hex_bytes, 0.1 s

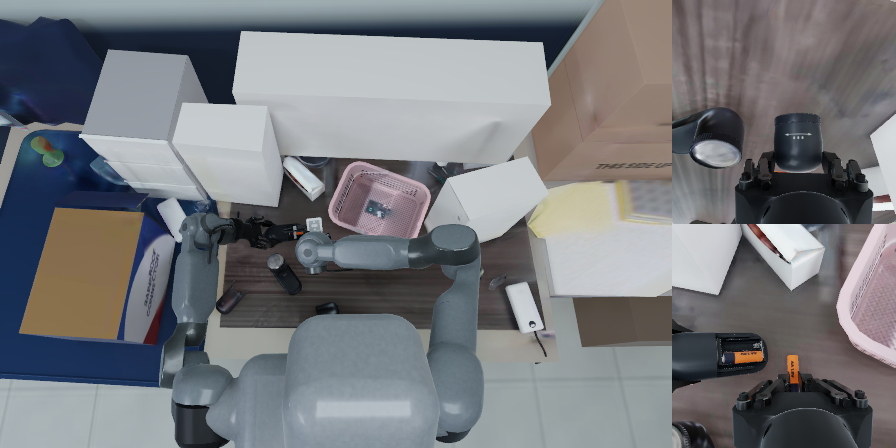R -65 1357 416, -5 92 38, 99 0 13, 13. L -189 1336 423, 61 78 18, -28 0 96, 58. Camera 1384, 0 95 32, 100 0 0

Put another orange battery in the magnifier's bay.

85380D778866818720FFF800800800800800800CDE
